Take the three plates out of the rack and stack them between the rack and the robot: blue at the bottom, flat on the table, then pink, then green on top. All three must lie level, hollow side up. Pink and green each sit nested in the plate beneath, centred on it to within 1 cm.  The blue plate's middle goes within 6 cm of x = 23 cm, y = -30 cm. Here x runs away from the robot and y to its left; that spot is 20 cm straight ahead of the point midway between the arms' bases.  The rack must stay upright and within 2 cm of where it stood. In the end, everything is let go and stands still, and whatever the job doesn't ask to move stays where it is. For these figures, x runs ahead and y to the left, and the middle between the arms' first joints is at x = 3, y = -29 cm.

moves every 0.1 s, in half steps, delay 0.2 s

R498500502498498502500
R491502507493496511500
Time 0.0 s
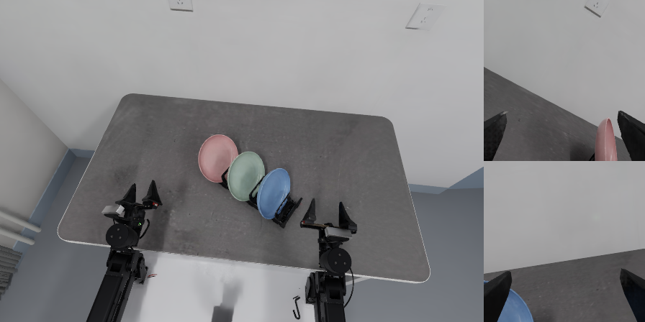C558 R570685331512484598598517491088 L420687347507487599584447487088

R479502514486492524500
R470504521479492534500
R462508526472492541500
R453510531466494544500
R441514532464496544500
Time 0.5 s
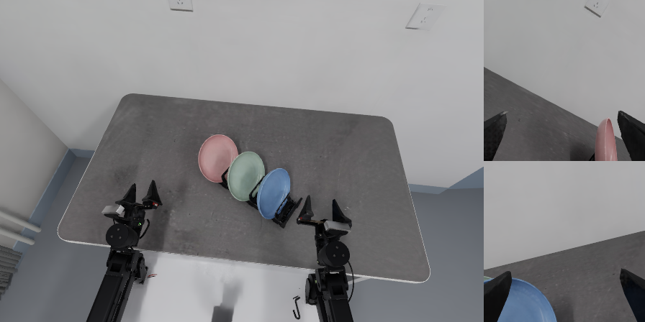C558 R565686334507496600595531495088 L420687347507487599584447487088

R429516531462498542500
R419518529464500536500
R412518523467504530500
R407520516470506521500
R408518509476508517500
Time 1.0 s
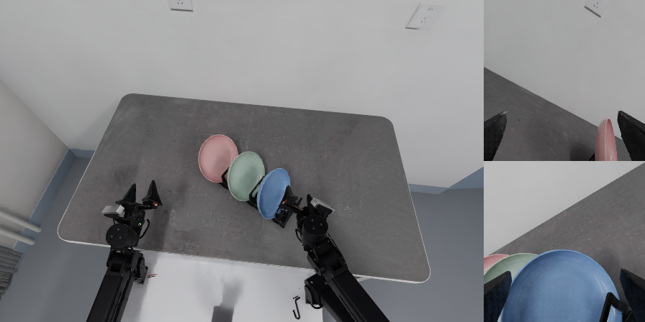C558 R546689342497527596582556487088 L420687347507487599584447487088

R416516503481508512500
R429512497487508507500
R447510493492508505500
R469506495496508502500
R492502499
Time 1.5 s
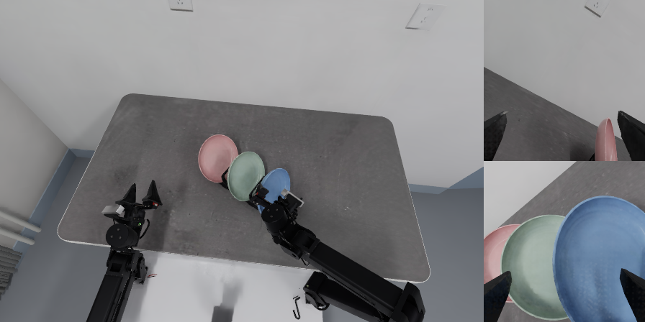C558 R524693343494543590576560476088 L420687347507487599584447487088

hold
hold
hold
hold
hold
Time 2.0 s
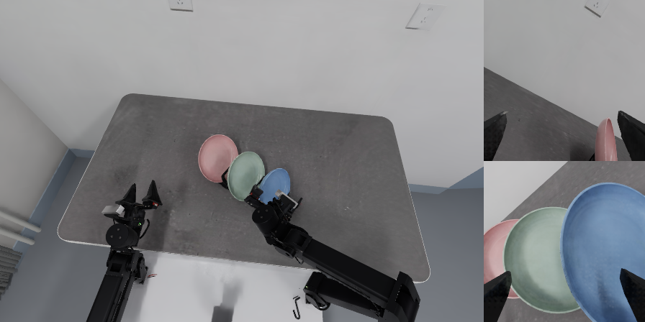C558 R522694342496545589575561473088 L420687347507487599584447487088

hold
hold
R502502520502500500476
R502500536502500500476
R497498528502498500487
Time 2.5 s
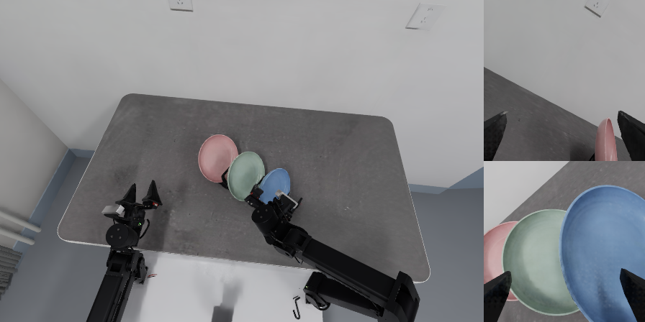C558 R522694343498544590575560472082 L420687347507487599584447487088

R494500523500496500461
R495504525500498502462
R495506525500498502477
R494504521502498502495
R494502517
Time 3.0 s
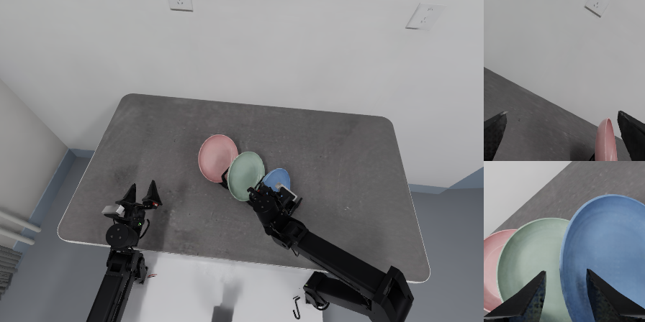C558 R523695350499544590574560471030 L420687347507487599584447487088

R496502517
R496504517
R495502515
R495500511
R497498506500496500473
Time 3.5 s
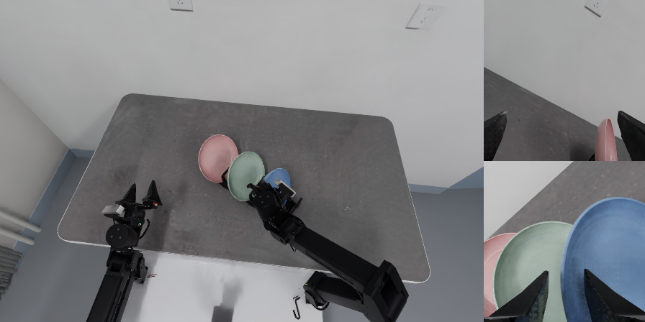C558 R523697353499544590574561471027 L420687347507487599584447487088

R496498502500496500473
R496500502500498500487
hold
hold
hold
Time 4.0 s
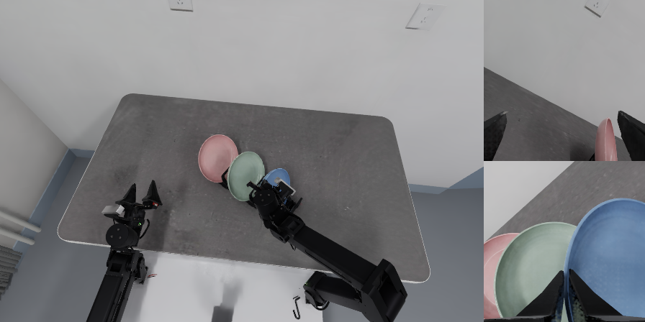C558 R523697354498544590574561472003 L420687347507487599584447487088

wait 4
R494484505
R493468509502500502498
R487446511504502502498
R485436512
R486446505
R488460499
R483470492
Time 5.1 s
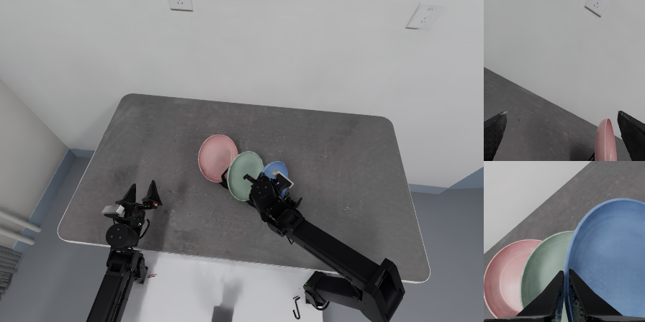C558 R519687357498542590574562473003 L420687347507487599584447487088

R480470486
R474476481499502494498
R469482477497500490498
R460496466494496479498
R453504459491492471498
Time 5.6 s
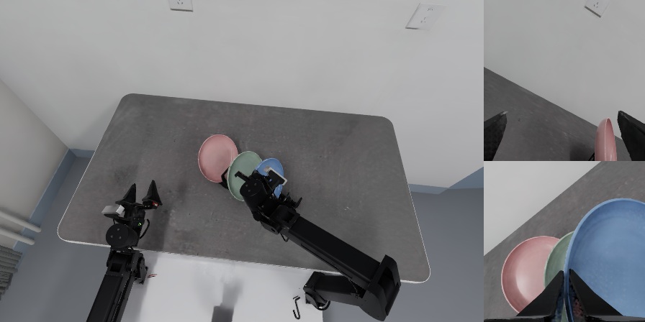C558 R512681355497544590576559473003 L420687347507487599584447487088

R453516455488490465498
R459524454488490463498
R481516470493496475498
R485520469494496477498
R476524462493494471498
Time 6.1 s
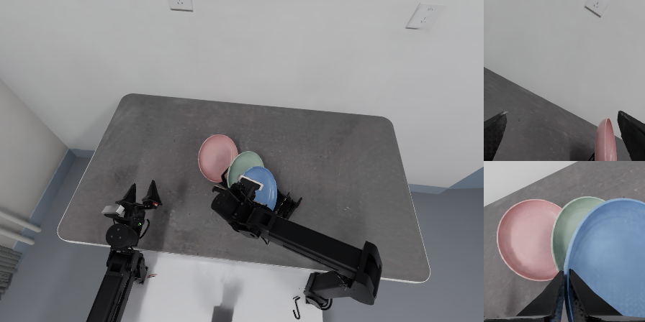C558 R499685345499552585590538478003 L420687347507487599584447487088

R481522468496494476498
R487528467495494474498
R480530466495494470498
R483528470495494474498
R487530471495494474498
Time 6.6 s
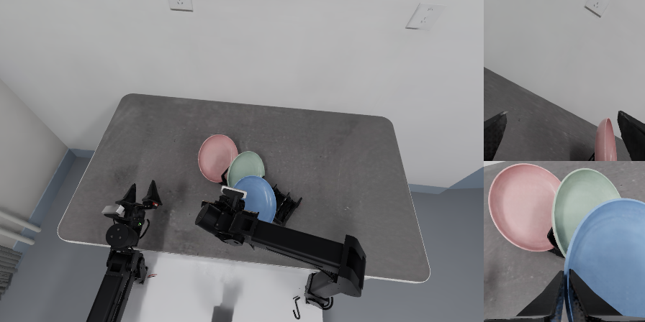C558 R492692337503558581597518484003 L420687347507487599584447487088

R483534468495492472498
R487532471496494476498
R487534473495494474498
R483542470495490470498
R487538471495490474498
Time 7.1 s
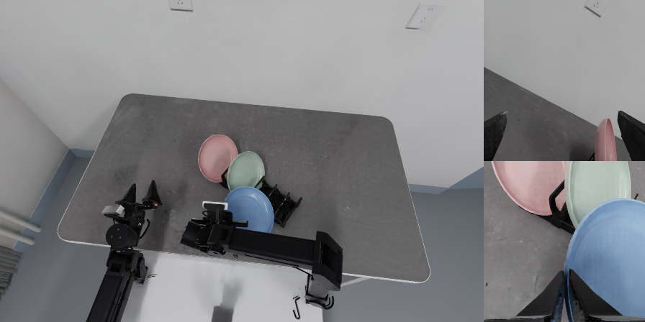C558 R486702329508563577600497492003 L420687347507487599584447487088

R489540473493492475498
R483544476493490471498
R488540477493492475498
R490544477493490475498
R488548479493490473498
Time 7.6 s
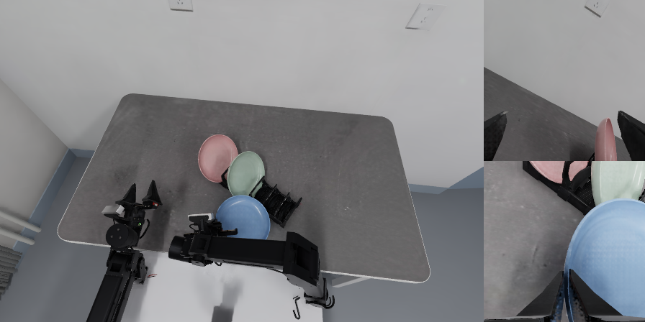C558 R481714322515566574597477501003 L420687347507487599584447487088

R488550477493488473498
R492542485496492480498
R493532491501496488498
R493528495501498492498
R496522496
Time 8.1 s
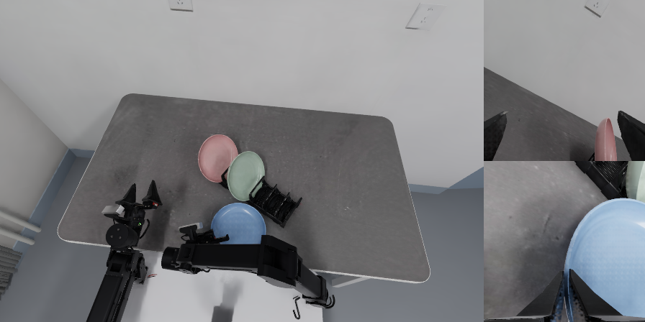C558 R477725317520568570592463510003 L420687347507487599584447487088

R496516498
R498512498
R500512496502500496498
R500510498
R500510498
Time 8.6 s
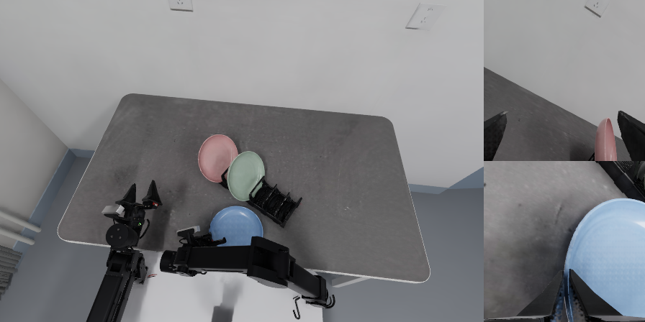C558 R475731316521568570591461511003 L420687347507487599584447487088

R500510498504498496498
R502506498
hold
R506496501
R506496501
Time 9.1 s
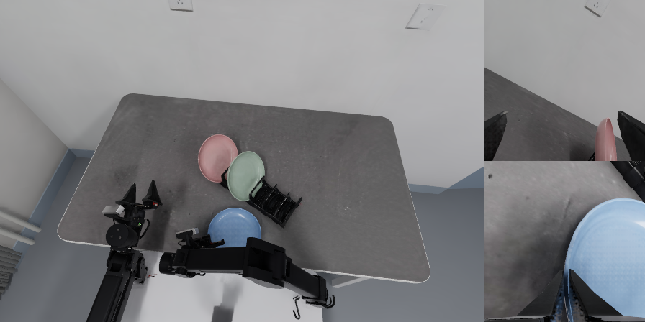C558 R474734316520569570591461512003 L420687347507487599584447487088

R506496501
R504496502
R504496504
R504496504
R502494504
R502494504
R504494504
R504496504
R504496504
R502496504
R504502504
R504510504
R502512504
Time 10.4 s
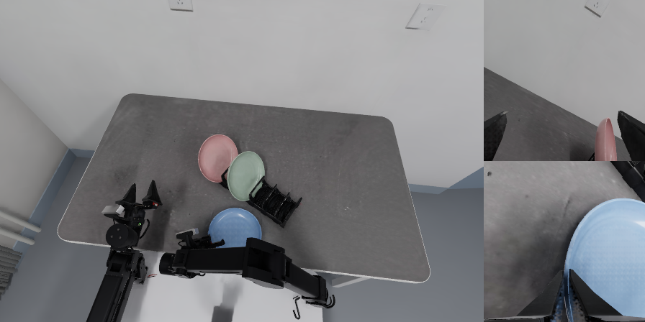C558 R474734316521568570591460512003 L420687347507487599584447487088

R500508504
R502502504
R502500504
R500498504504500500514
R498500502502500502511
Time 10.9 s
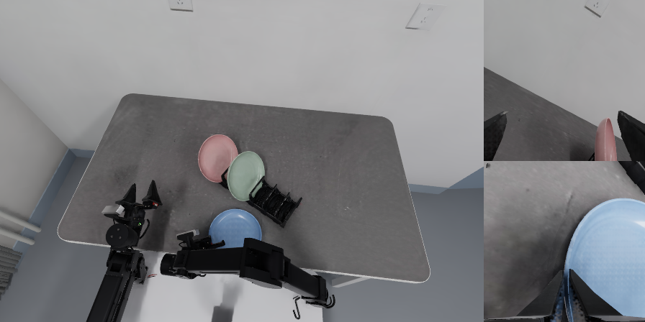C558 R474737315521568570591460512003 L420687347507487599584447487088

R498498500500500502514
R498494500500500500507
R494476499500500500512 L507496507
R490462499500500500509 L516494514498500504500
R496454500500502500509 L527484525495502515493
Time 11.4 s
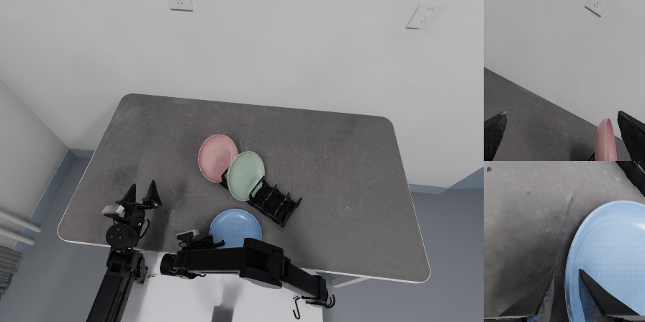C558 R474736316521568571591460512021 L420687347507487599584447487088

R502450502500502500506 L534474533495504525493
R513452505502504504505 L540460536495508531491
R519456510503506508500 L540458536496510535494
R536454520506510516500 L538466534494508535492
R549450529508514521500 L538474534491508533494
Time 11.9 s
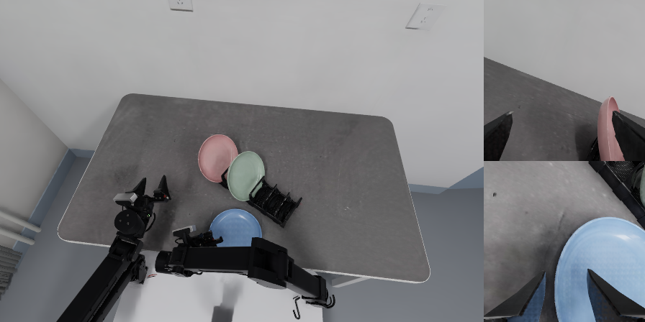C558 R473726316520568571591461511033 L429688355514500599591460488077

R537460524508512521500 L527480525495506525500
R539466524510512523507 L525480524494506523495
R549468527511512525507 L529480527493506525495
R549464531511514525500 L529478527495506525500
R548466533511514527500 L529482527495506525494
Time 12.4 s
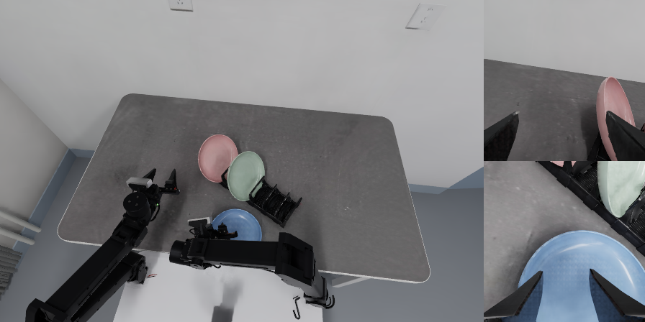C558 R484717321517567573596474502038 L437687362519514597597481484067

R554470533509514527500 L529482529493506525495
R549470531509512527500 L527482527494504523500
R549470531511512527507 L527484527493506525494
R553472531511514527507 L529486531493506527494
R551472531511512525500 L529486527495506525500
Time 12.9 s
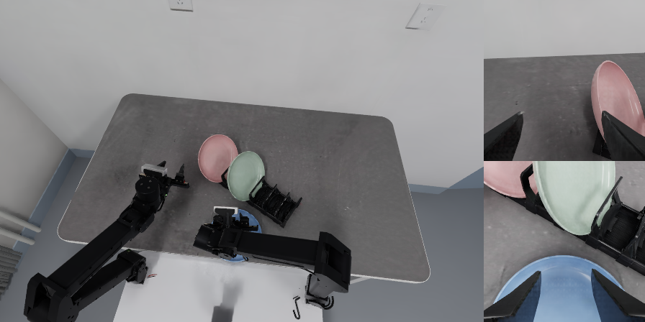C558 R498710329512564576599494490041 L445687368521527594598498479060

R551472531511512525500 L529488527493506525495
R554474533509512527500 L531486531493506525495
R547476529507510525500 L529486529492506523500
R547476529509508525500 L527490529492506523500
R551476531509510527500 L529490531491506525500
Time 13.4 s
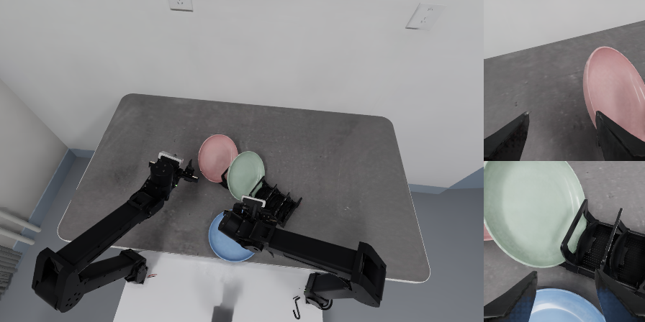C558 R512704336510560580597513478046 L452688374520540589595516472051

R547476529509510527500 L527490529492506523500
R547476529509508527500 L527492529493506525500
R551474531509508527500 L529494531491508525500
R545474529511508525500 L529494529492506523500
R543476528508506521500 L525496528492506523500
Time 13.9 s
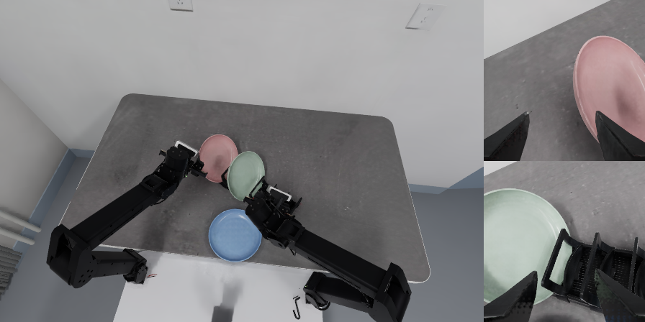C558 R527699343507556583590533470046 L459690380516552584588531464051

R541478526506502517500 L523496526494506521500
R535478523506500516500 L519494524496504517500
R526482519505500514500 L516492520497504512500
R520484516505498512500 L514492519499502510500
R507486509505498508500 L514494519499502508500
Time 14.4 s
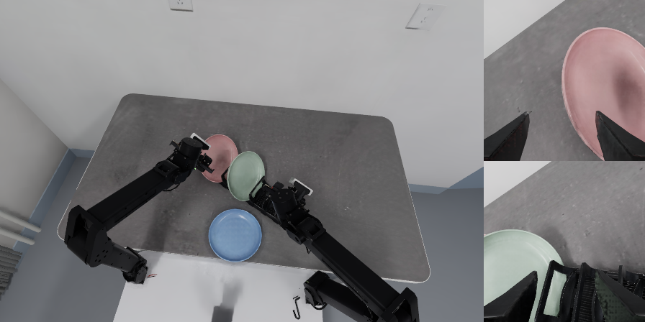C558 R539695349506553585582546465046 L465692386510561579580542457051

R496490504504496504500 L514496521501502506500
R492492501 L512496521500502504500
R492492501 L512494519500502504500
R494492501 L512492519
R494492503 L510494519502500504500
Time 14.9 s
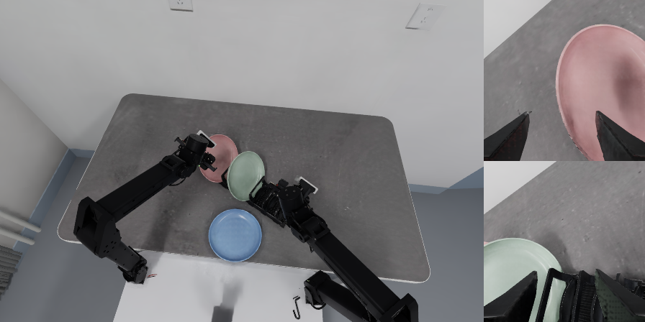C558 R541695351505552585581548465046 L467695388508564577576546454051

R494490503 L510494517
R494490503 L507490513
R494490503 L507486509
R494490503 L507484509
R494490503 L507486509
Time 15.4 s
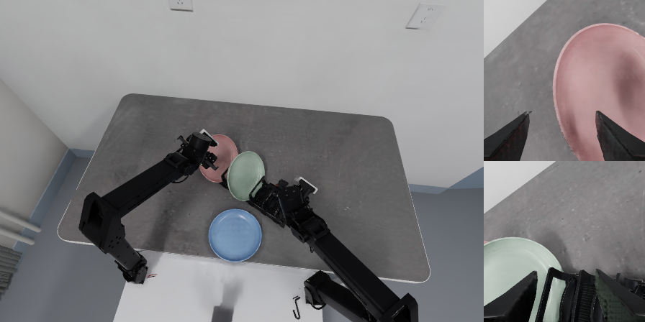C558 R541695351505553585581548465046 L468696390506565576575547453051

R494490503 L505490506
R496492500 L505492506
R498494500 L505492506
L505492506
L505492506
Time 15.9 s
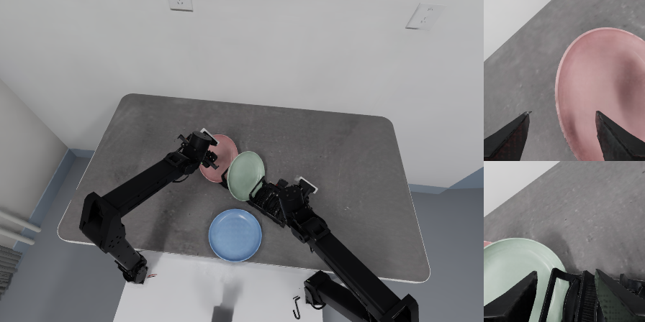C558 R540694351504552586581549467046 L468695391507564576575547454051

L502492504
L502494504
L502496502
L500496502
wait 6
L502506518500502500486
L503512530500502500486
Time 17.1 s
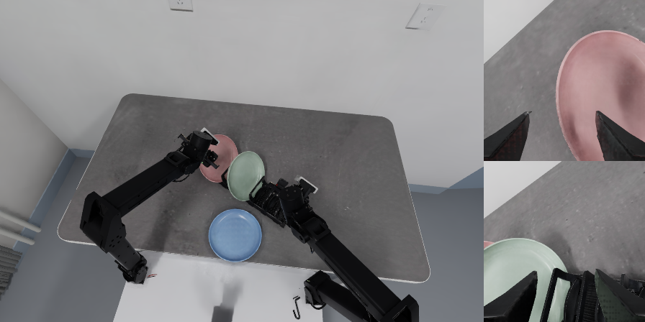C558 R540694351504551586581549467046 L469695391507564577575548454051

L503516532500502500493
L504514524500502498488
L506512519500502498488
L506510516500502498494
L505510514
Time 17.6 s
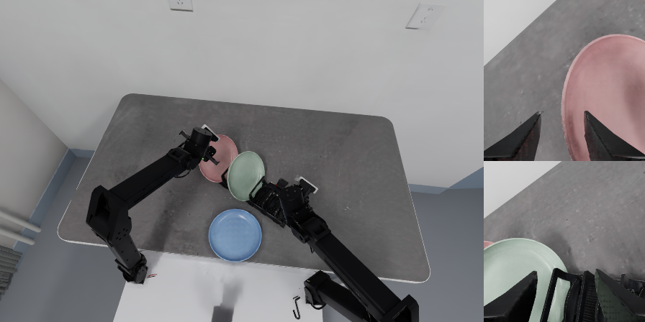C558 R540694351504551586581549467046 L468697397507564577575548454030

L503510514
L503510514
L503510512
L505506508500502500473
L504504504500502500473
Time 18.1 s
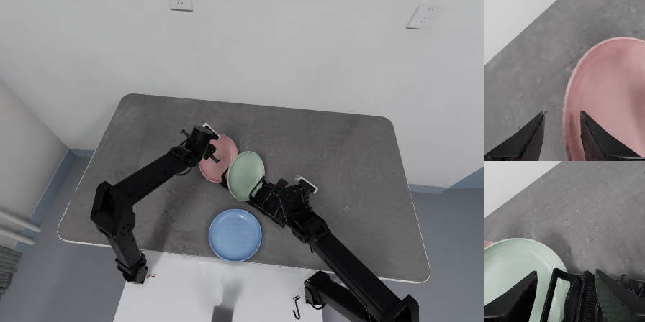C558 R540694351504551586581549467046 L469699400507564577575548454026

L504502500498502500488
hold
hold
hold
hold
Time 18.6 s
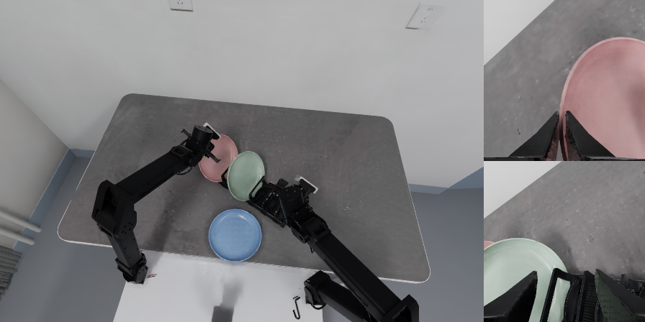C558 R540694351504551586581549467046 L469700401507564576574548453003

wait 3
L497486506502500498498
L493472513
L486452520504500498498
L482442522506500497498
L479452512
L480462502
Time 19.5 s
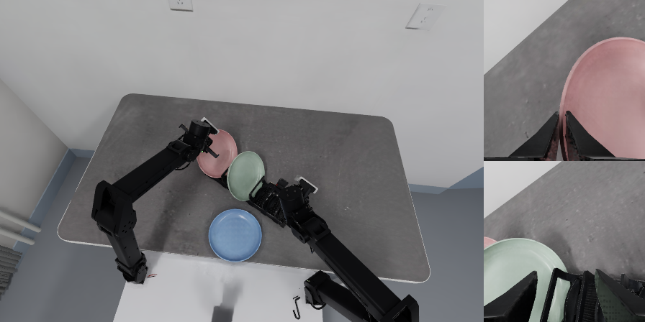C558 R540694351504551586581549467046 L467694404508563577575547454003

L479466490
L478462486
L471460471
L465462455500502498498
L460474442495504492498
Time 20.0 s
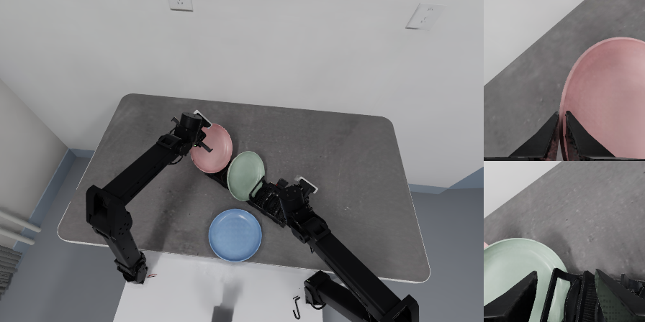C558 R540694351504551586581549467046 L462686403508563578575548454003

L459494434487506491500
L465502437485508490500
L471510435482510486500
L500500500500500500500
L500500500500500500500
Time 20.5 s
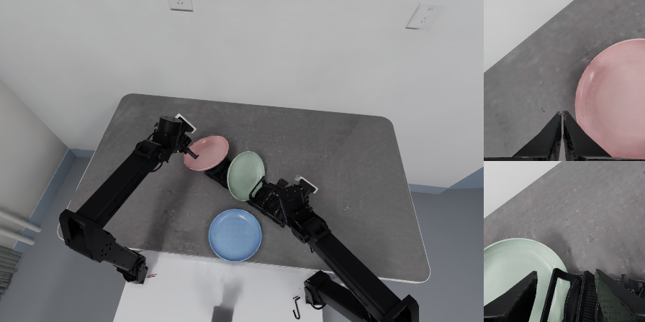C558 R540694351504551586581549467046 L453681390514566574577540450000

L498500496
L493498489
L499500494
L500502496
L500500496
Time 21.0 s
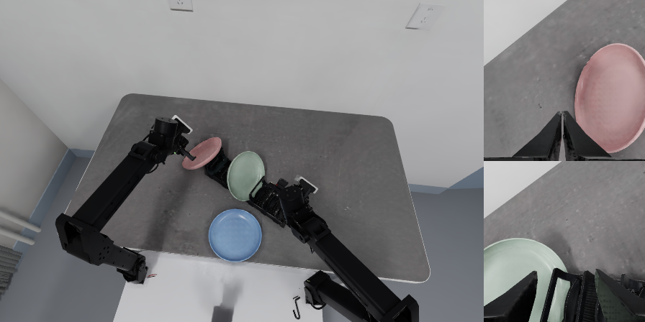C558 R540694351504551586581549467046 L452681390515566573577539449000

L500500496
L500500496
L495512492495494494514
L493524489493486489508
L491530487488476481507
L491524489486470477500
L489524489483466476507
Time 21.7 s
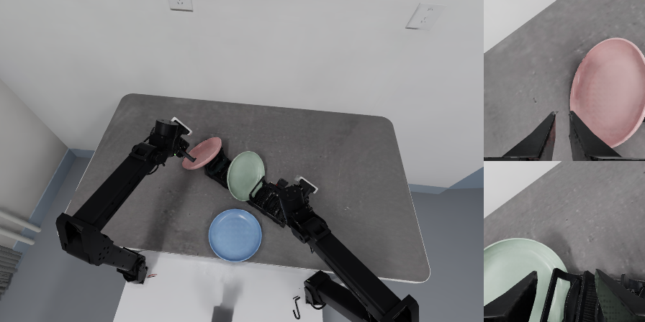C558 R540694351504551586581549467046 L451684389514569571581534452009

L489528487481466476505
L489526487481464476507
L489524489483464476505
L489526489483464476507
L489526489483464474505
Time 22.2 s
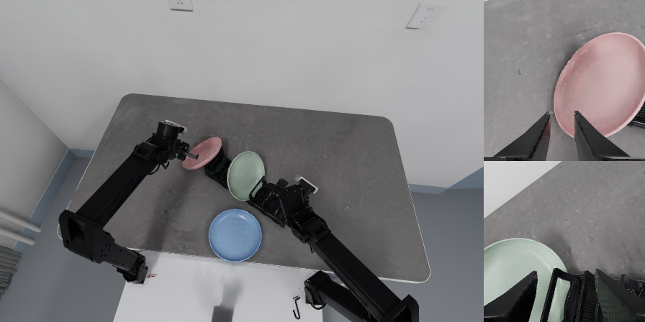C558 R540694351504551586581549467046 L448690387510575565595512472018

L489528489481466474508
L491528489481466474506
L493526489481466476507
L493524489481466476505
L491526489481466476507
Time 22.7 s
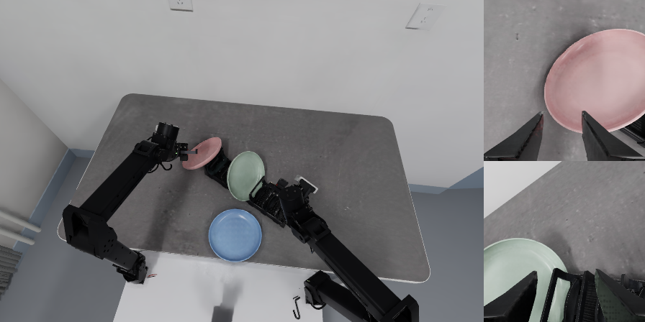C558 R540694351504551586581549467046 L445696385508582556600491499030

L491528487481464476505
L493526489481464476508
L493528489481466476506
L493528487481466476507
L493528487481466476505
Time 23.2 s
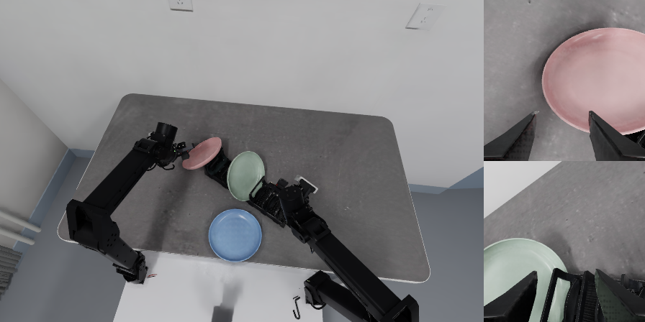C558 R540694351504551586581549467046 L443702383510588547593475528041

L495532486479466476500
L493532487479466476500
L495530488481466476500
L495530488481466476500
L497530490481466476500
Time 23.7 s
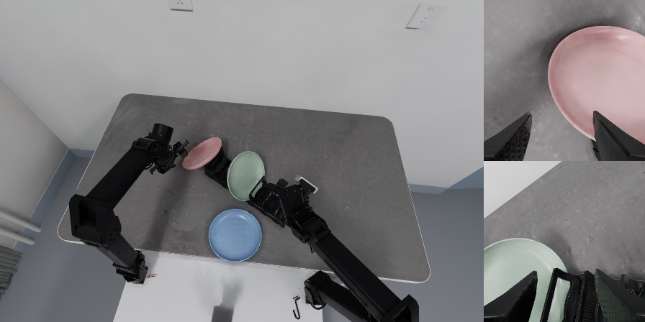C558 R540694351504551586581549467046 L441709382516591538575464555047

L497528492482468478500
L497520494486478485500
L500518496491486491500
L500518496493488493500
L498520496493488495500
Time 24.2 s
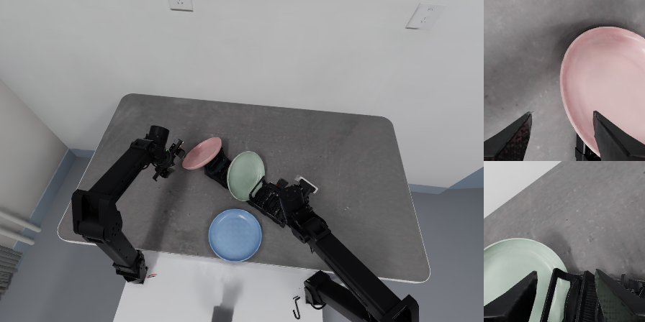C558 R540694351504551586581549467046 L440714380523592532554461574047

L498520498493488495500
L500520498493490493500
L498514496493492495500
L497508494
L497506494
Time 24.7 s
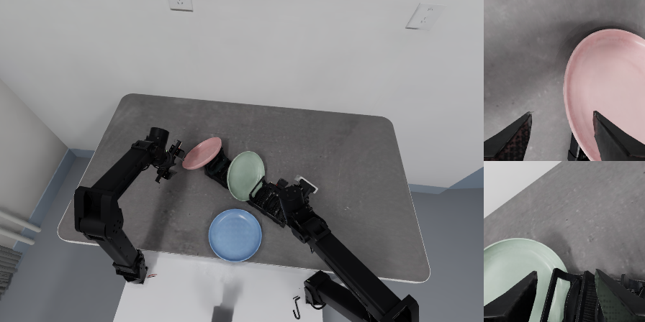C558 R540694351504551586581549467046 L440718380526592530546461580047

L497506494
L497504494
L497504494
L497506494
L497504494
L497506494
L497506494
L497504494
L497504494
L497506494
L497506494
L502520504498500502490
L507532511498500502490
L509536511500500502494
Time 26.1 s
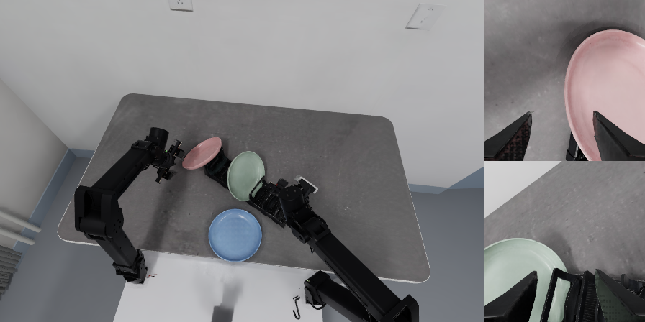C558 R540694351504551586581549467046 L440719381526592530544461581045

L505522506
L502518504500500502489
L500520504498500504489
L500522502498498504494
L500520500
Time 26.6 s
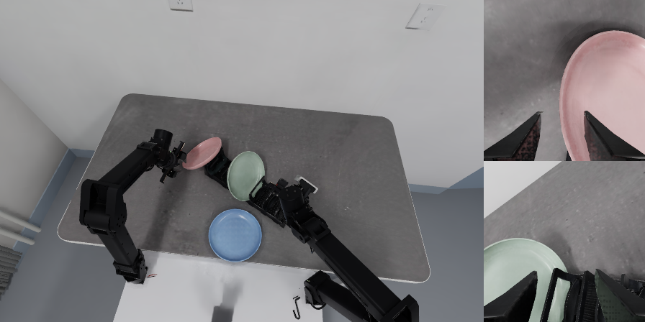C558 R540694351504551586581549467046 L442724383527592530545461580030

L500518502
L500520502
L500520500
L500514498498500502473
L498508496498500502473
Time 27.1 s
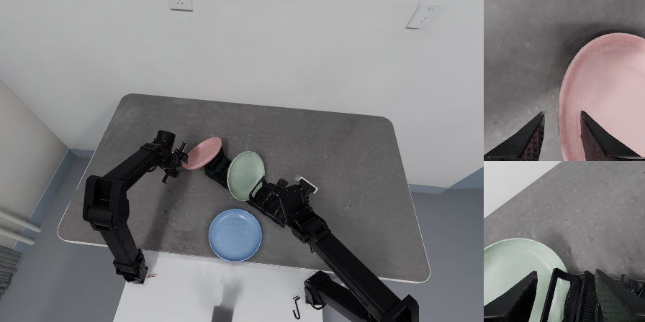C558 R540694351504551586581549467046 L443728385526592530544461581027

L497506494498500502488
L497504494
L497504494
L497504494
L497504494
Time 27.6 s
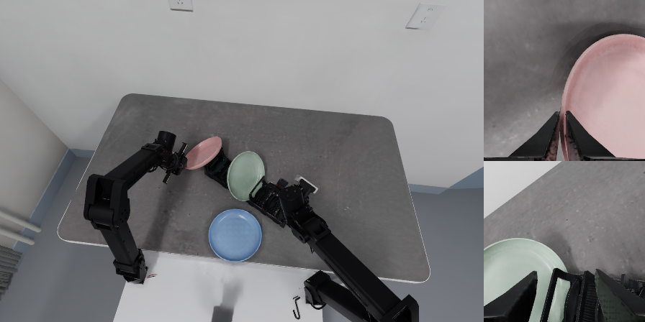C558 R540694351504551586581549467046 L443728385526592530544461581003

L497504494
L497504494
L497504494
L497504494
L497504494
L499502494
L499502494
L499502494
L497502494
L497504494
L499502494
L499502494
L502486498500502500498
L506470499502502498498
L508446503504502496498
L509428511507502493498
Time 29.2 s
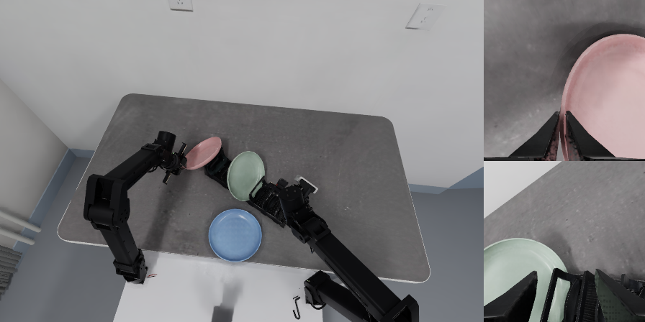C558 R540694351504551586581549467046 L443728384525592529544462581003

L506434503507502493498
L505450493
L502456480
L501452472
L503454453
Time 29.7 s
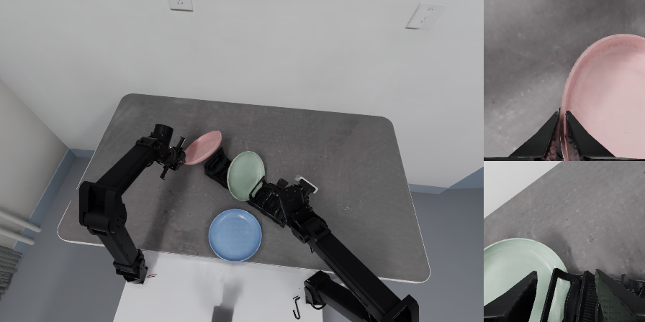C558 R540694351504551586581549467046 L444717384527591531544460580003

L502462438504502500498
L501466434
L497470434508508503498
L491478433515516505498
L492484445517518506498
